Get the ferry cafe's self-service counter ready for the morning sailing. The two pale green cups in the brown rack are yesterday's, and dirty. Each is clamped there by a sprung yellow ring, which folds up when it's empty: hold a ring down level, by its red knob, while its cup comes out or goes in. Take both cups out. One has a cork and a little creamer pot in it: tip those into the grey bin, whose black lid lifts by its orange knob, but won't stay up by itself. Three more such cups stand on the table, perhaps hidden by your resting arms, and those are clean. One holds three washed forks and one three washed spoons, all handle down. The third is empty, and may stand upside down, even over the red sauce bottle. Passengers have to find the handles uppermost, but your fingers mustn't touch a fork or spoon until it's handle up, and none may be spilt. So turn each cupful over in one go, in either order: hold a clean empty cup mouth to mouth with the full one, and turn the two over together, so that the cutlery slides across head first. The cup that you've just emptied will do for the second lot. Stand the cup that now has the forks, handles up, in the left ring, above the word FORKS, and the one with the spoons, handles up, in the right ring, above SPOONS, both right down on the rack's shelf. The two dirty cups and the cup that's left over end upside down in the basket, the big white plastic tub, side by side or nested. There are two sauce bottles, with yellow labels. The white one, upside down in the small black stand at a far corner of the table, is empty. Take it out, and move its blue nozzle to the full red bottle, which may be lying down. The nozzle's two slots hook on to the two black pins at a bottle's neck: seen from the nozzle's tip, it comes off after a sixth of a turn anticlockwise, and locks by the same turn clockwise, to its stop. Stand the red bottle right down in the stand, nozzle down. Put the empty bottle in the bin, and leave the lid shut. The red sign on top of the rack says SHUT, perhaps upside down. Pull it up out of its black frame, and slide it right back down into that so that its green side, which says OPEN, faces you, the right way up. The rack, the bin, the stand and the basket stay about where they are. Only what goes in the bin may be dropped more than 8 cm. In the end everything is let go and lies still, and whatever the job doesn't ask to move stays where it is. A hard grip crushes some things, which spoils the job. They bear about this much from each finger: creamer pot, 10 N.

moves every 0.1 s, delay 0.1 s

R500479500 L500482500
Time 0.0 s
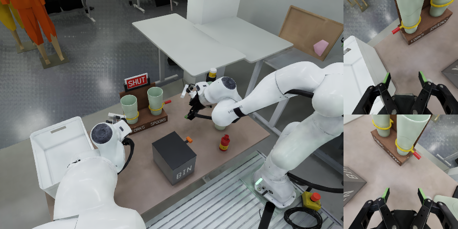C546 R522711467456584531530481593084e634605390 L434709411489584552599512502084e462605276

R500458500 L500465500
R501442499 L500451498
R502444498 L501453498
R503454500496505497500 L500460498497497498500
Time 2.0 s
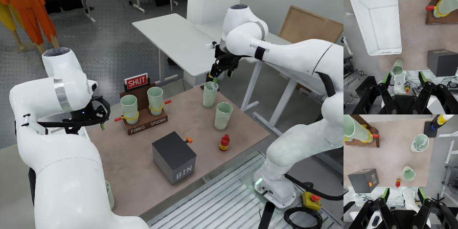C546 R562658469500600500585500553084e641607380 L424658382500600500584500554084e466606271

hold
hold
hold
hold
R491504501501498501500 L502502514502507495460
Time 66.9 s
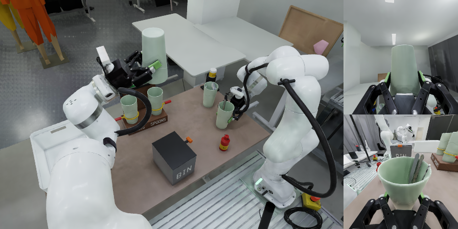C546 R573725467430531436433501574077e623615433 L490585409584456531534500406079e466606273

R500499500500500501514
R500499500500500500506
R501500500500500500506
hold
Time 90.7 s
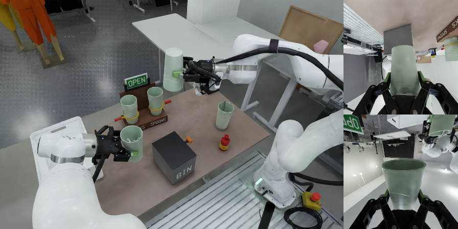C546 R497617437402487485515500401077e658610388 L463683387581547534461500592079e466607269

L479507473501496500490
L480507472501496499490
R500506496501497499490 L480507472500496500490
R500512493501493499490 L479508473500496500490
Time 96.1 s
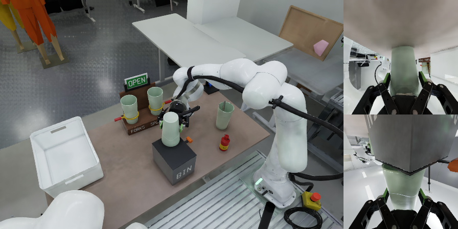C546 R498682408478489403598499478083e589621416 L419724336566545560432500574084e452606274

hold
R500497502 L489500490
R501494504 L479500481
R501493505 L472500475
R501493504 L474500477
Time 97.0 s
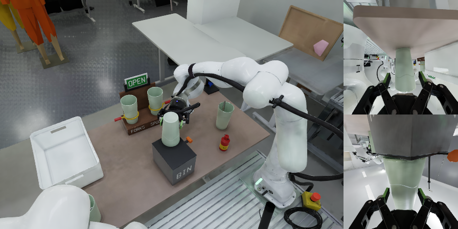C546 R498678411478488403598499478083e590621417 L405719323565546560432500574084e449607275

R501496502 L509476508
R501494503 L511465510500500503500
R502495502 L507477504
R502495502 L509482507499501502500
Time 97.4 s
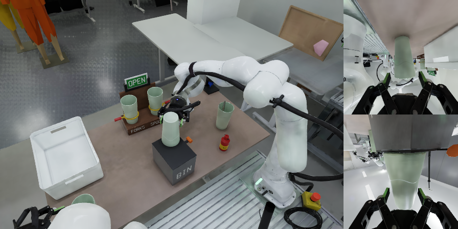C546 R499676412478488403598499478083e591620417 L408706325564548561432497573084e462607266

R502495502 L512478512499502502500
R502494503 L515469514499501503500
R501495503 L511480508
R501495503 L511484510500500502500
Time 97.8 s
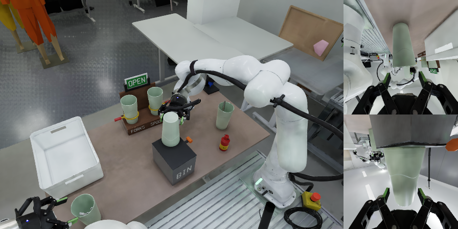C546 R499674413478488403598499478083e591620417 L413697329563550559434496575084e472610260

R502494503 L514480514500501503500
R502492504 L517470518499500504500
R502495502 L511482510
R501495502 L511486510500500502500
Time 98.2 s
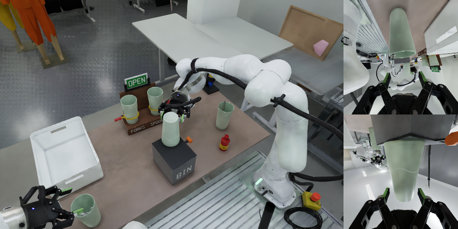C546 R499672415478488403598499478083e592620418 L418688334561554558434494575084e482614255

R502494503 L515483515500501503500
R502492505 L518476518500501504500
R502491505 L518477517500501503500
R502491504 L518480518499501503500
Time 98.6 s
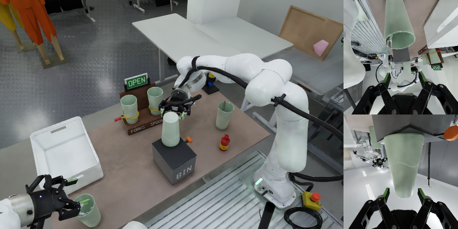C546 R500669416478488403598499478083e593619418 L425680339559557557436491576084e490618251

R501493503 L515484517499501503500
R502492505 L515483516500501504500
R502491506 L517482518500501504500
R501493504 L514486515
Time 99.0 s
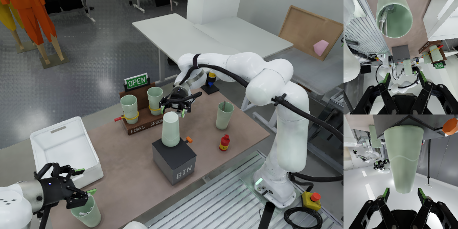C546 R500666418478488403598499478083e593619418 L431673345557561555438489577084e494621249

R501495504 L514487515499501503500
R501497504 L516487517499502503500
R502498507 L523481524498502505500
R502502507 L522481523499501506500
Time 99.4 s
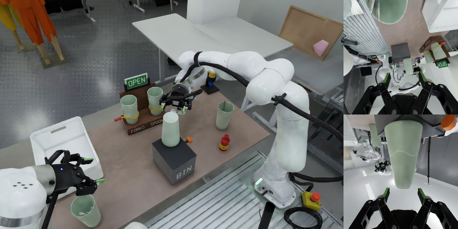C546 R501664420478489403598499478083e594619419 L438667352555565552440487579084e497624247

R502506505 L522484522499502505500
R501507504 L523485524498502505500
R501506504 L523486525498502506500
R502506504 L523487525498502506500
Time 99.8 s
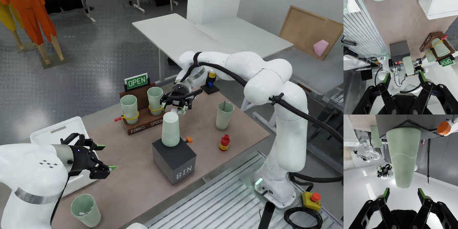C546 R501667423478488403597499478083e592620420 L449660362549572549444483581084e499626245

R502507503 L523488524498502506500
R502508503 L523488525498503506500
R501508503 L524489526497503506500
R502507504 L524491526497503506500
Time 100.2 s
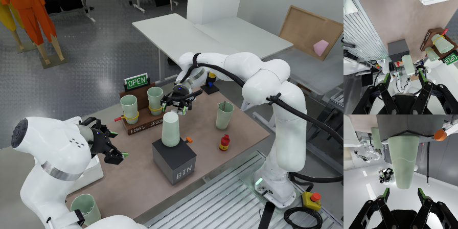C546 R501670424478488403597499478083e591621421 L459656372544578544449481584084e499625247

R502507504 L524491526497503507500
R502507504 L524492526496503507500
R501507503 L523494526495504507500
R501507503 L523494526496504507500
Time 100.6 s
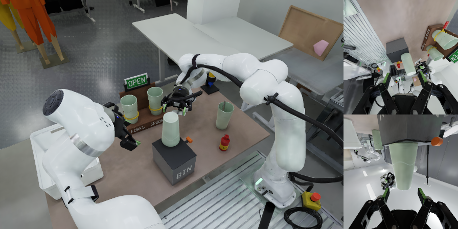C546 R502672426478488403597499478083e590623422 L468653381537584539454481587084e497622251

R502507504 L523494526496504507500
R502507504 L524495525495504508500
R502506504 L524496526494505508500
R501506504 L523497527494505508500
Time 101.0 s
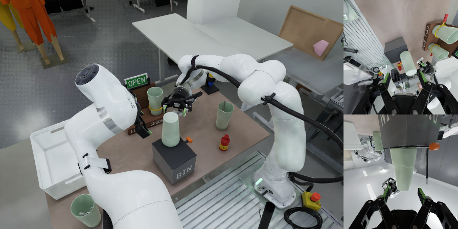C546 R502675427478488403597499478083e589624424 L479651392528591529463482591084e494616260

R502506505 L523498527494505508500
R502507505 L524498526493505509500
R502507505 L524499526492505509500
R502506504 L523500526492505508500
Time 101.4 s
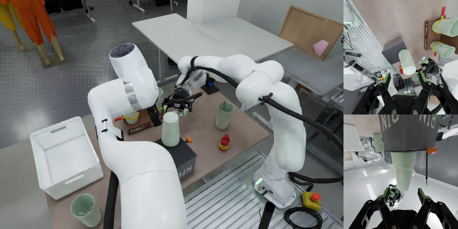C546 R503678429478488403597499478083e587626425 L489651402517597519472487595084e489611272

R502503503 L513500517496503504500
R502503502 L512503513496503504500
R501503503 L513506512495504506500
R501504503 L518506516494504506500
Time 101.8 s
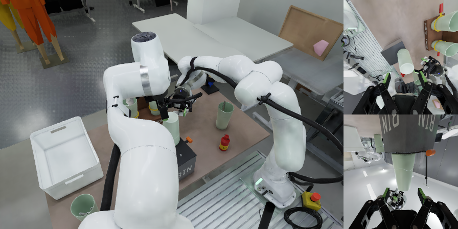C546 R503679431478488403597499478083e587627426 L495653408509599511477492597084e484609282

R501503502 L507502512497502502500
R501502501 L503504506497502502500
R501502501 L505508503497502503500
R501502502 L507508505497502502500
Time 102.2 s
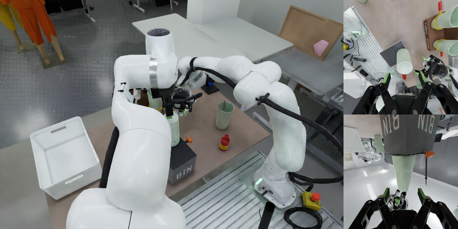C546 R503680431478488403597499478083e586627427 L498655411504600505480495598084e479608290

R501502502 L503506505498502501500
R501502501 L503505504498502502500
R501502501 L505505502498502502500
R501501501 L505505503498502501500
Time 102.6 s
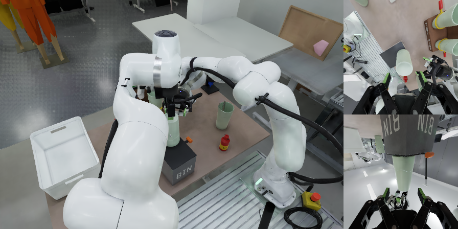C546 R503681432478488403597499478083e586628427 L499658412501600503483497598084e476607294

R501501501 L503505503498501501500
L503503503
L502499501
L501498500
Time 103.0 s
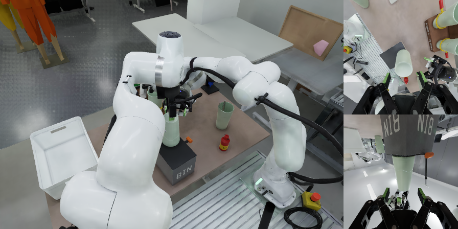C546 R503681432478488403597499478083e586628427 L499660413499600501483499599084e473607297

hold
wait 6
L502510500499501500500
L503519499
L502517500
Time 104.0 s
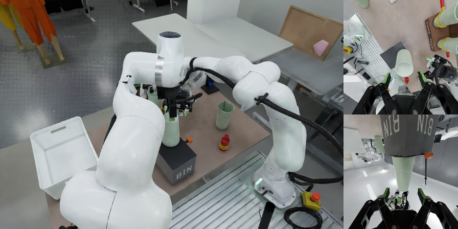C546 R503681432478489403598499478083e586628427 L500663413500600499484501599084e473607297

L501512501
L499510500
L500514500
L500512500
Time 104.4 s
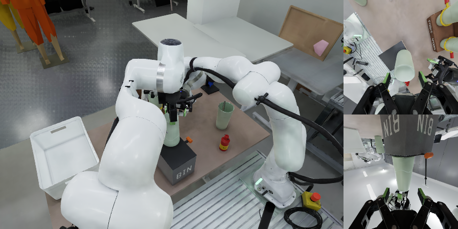C546 R503681432478489403598499478083e586628427 L500668413500600500484500599084e474607296

L500505500
L499504500
L499506500
L500508500
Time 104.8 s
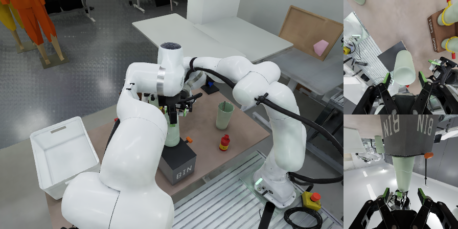C546 R503681432478489403598499478083e586628427 L500670413500600500484500599084e474607296

L501508500
L500506500
L499504500
hold
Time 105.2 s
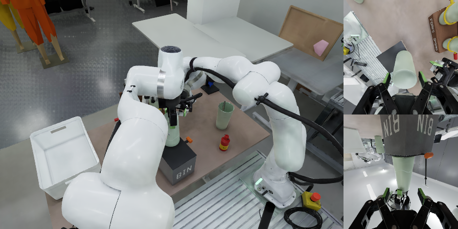C546 R503681432478489403598499478083e586628427 L500673413500600500484500599084e474607296

hold
hold
L500500500500500500460
L500500500500500500460
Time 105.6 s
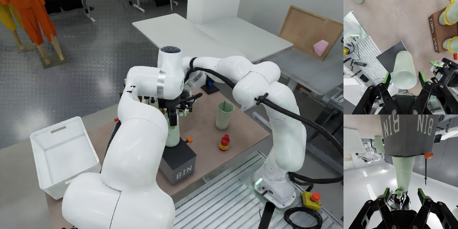C546 R503681432478489403598499478083e586628427 L500673413500600500484500599083e475607296

L500500500500500499460
L500500500500500499460
L500500500500500500460
L501501500500500501460
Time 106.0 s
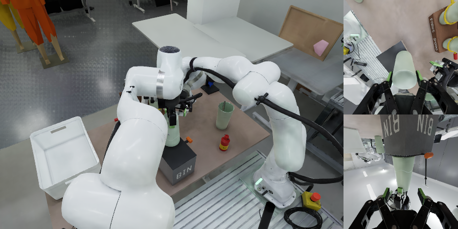C546 R503681432478489403598499478083e586628427 L500673413500600500484500599070e475607295

L500500500500500500460
hold
hold
hold
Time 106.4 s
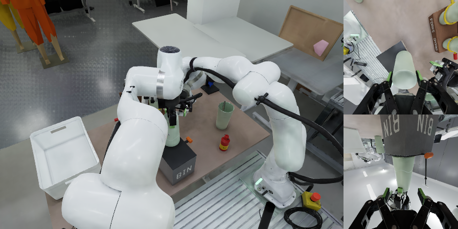C546 R503681432478489403598499478083e586628427 L500673413500600500484500599070e475607295

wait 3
L500493500
L500485500
L500474500
L499470500
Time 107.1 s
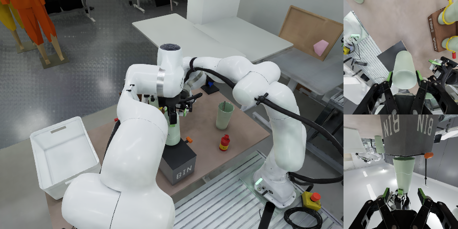C546 R503681432478489403598499478083e586628427 L500669413500600500485500599070e474607296

L499481501
L499494501
L500502501
hold
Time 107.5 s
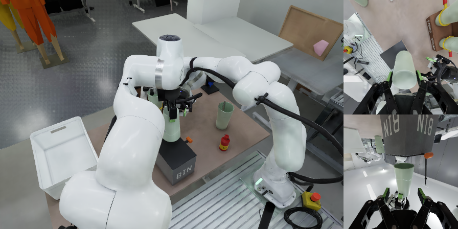C546 R503681432478489403598499478083e586628427 L500663413501600500485501599070e473607297

hold
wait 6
L486500497501501501490
L471500495502502501490
L464501493503503501490
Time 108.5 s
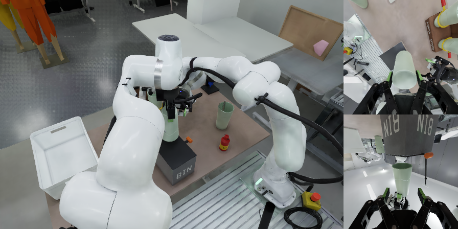C546 R503681432478489403598499478083e586628427 L496663412499600500485500599070e474607296

L468502494503503501490
L470502494503503501490
L468500494503503500490
L467500493503502500490
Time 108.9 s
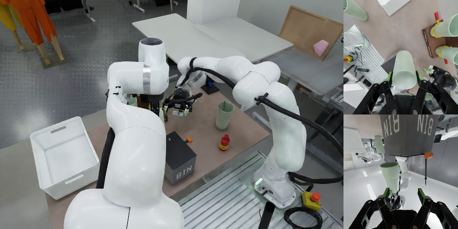C546 R503681432478489403598499478083e586628427 L481663410498600504489496599070e479607289

L468500493502502501490
L468500494502503501490
L468499494502503501490
L467499493502503501490
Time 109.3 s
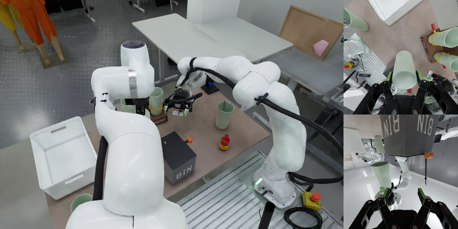C546 R503681432478489403598499478083e586628427 L465663408496600506493493600070e481608285

L468499492502503501490
L468499492502503501490
L467499492502504501490
L468500492502504500490
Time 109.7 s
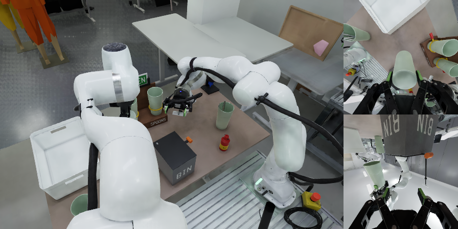C546 R503681432478489403598499478083e586628427 L451662405495600508498492600070e481608283

L468499492502503500490
L468500491502503501490
L468500491501503501490
L468501490501503501490
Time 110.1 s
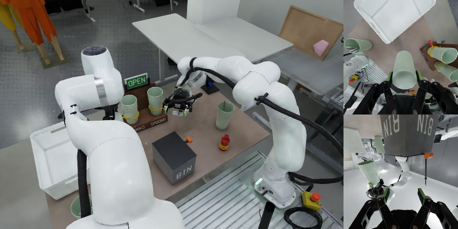C546 R503681432478489403598499478083e586628427 L439663402495599510502490599070e479607282

L467501491501503501490
L467502491501504500490
L468502490500504500490
L467503490500503500490
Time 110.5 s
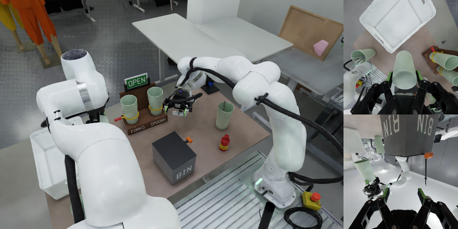C546 R503681432478489403598499478083e586628427 L424663397495599510507490599070e477607282

L469504491500503501490
L469505490501504500490
L469506490500504500490
L468507489500504500490
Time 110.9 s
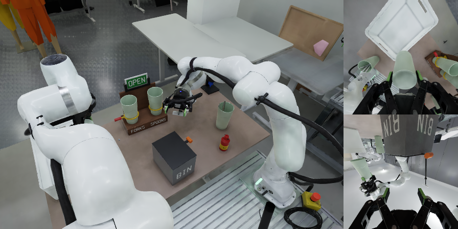C546 R503681432478489403598499478083e586628427 L412665393495599510512491599070e474606283

L470508490500504500490
L470509489500503500490
L470510487499503500490
L471512488499504500490
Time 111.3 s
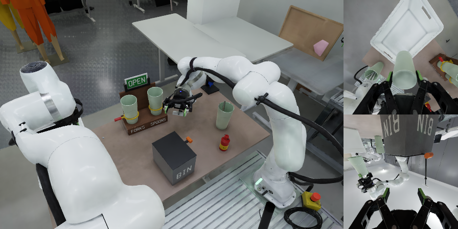C546 R503681432478489403598499478083e586628427 L398670388496600508517493598070e470606285

L471513489499504499490
L472515489498504499490
L473516489498504500490
L476518490498504500490
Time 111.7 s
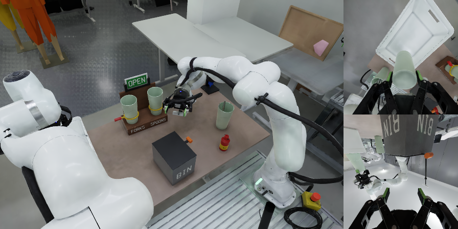C546 R503681432478489403598499478083e586628427 L386677383497600505523496597070e464605287

L477520489499504499490
L480525490498504499490
L481527491498504499490
L489529495498504499490
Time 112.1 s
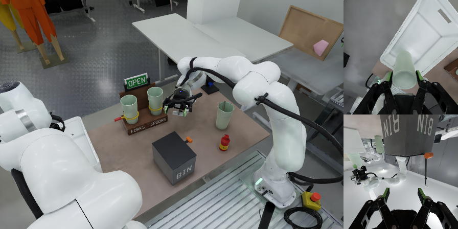C546 R503681432478489403598499478083e586628427 L377687379499600501528499596070e459605290

L493530496498503499490
L497531498
L499527500
L500519501
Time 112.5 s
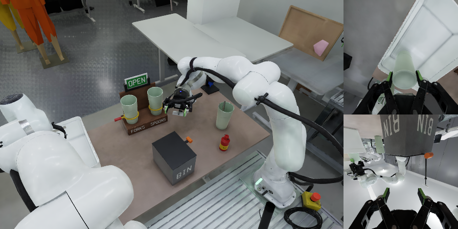C546 R503681432478489403598499478083e586628427 L375700378500600499531501595070e455606293

L500515500
L500513500
L500513500
L500510500
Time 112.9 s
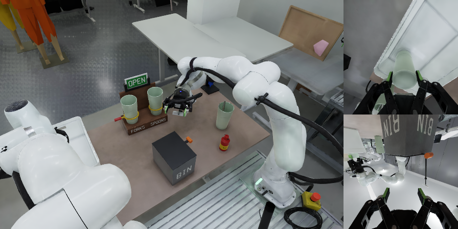C546 R503681432478489403598499478083e586628427 L376706378500600499531501595070e454606294

L499505500
L499505500
L500505500
L500507499
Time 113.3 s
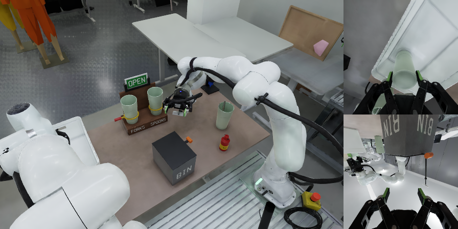C546 R503681432478489403598499478083e586628427 L375708378500600499531501595070e453606294

L500507500
L499506500
L499503500
hold
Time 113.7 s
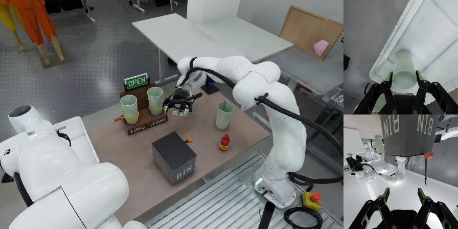C546 R503681432478489403598499478083e586628427 L376710378500600499531501595070e452606295

hold
hold
hold
hold
L500501499500500500514
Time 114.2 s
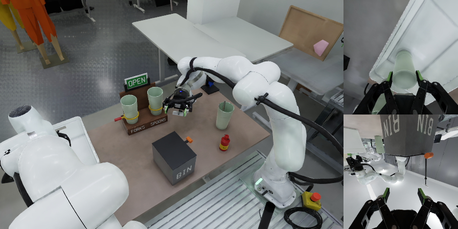C546 R503681432478489403598499478083e586628427 L375710378500600499531501595070e452606295

L500501499500500500514
L500501499500500500514
L500500500500500500509
L500498501
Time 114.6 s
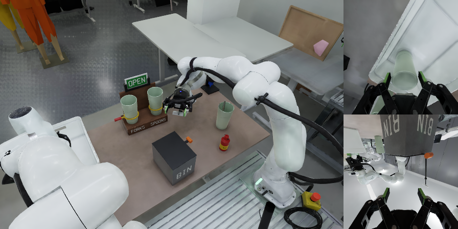C546 R503681432478489403598499478083e586628427 L375711378500600499531501595084e452606294

hold
hold
hold
hold
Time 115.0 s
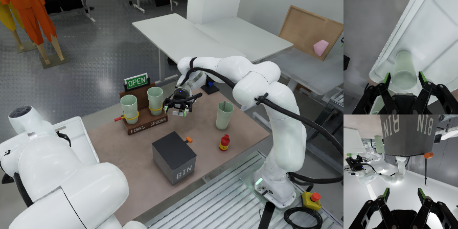C546 R503681432478489403598499478083e587627426 L375711378500600499531501595084e453606294

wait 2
R499496501509500502500 L500488500
R497492502517501503500 L500476500
R497487501521501503500 L501465500501502500500
R497489500518500503500 L502464499502503499500
R498498501510500501500 L502478500502502499500
